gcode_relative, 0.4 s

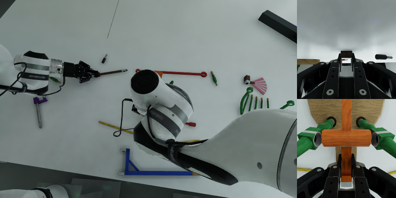R 393 36 92, 13 -2 -99, -7 -100 1, 17. L 622 365 17, 30 -81 -50, 94 34 1, 22. Camera 140 8 756, 45 5 -89, 14 -99 1

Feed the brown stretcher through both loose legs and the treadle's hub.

T1 G91 G1 X0.0 Y0.0 Z0.0 A0.0 B0.0 C0.0 S0.0
T2 G91 G1 X0.2 Y-0.2 Z3.8 A0.0 B0.0 C0.0 S0.3
